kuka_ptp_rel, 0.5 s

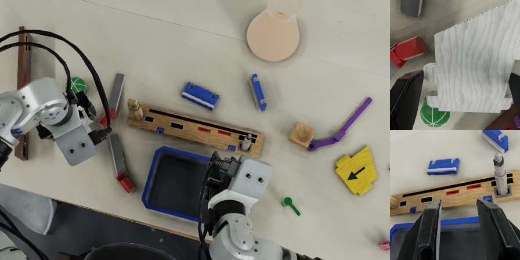R joints -39 -52 54 -49 93 -1 -76, 269 -56 115, 82 20 -54, -4 -92 -40, 27. L joints -59 69 -49 11 13 -31 -78, 285 220 54, 3 2 -100, -67 74 0, 65. Camera 102 -44 918, 25 6 -97, 22 -98 0

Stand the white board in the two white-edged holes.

R: PTP_REL {A1 15.63, A2 0.60, A3 0.96, A4 8.54, A5 -12.46, A6 -13.96, A7 47.41}
L: PTP_REL {A1 -20.90, A2 -4.93, A3 -1.36, A4 1.78, A5 -7.86, A6 -14.22, A7 -0.03}
L: GRIP(24.4)
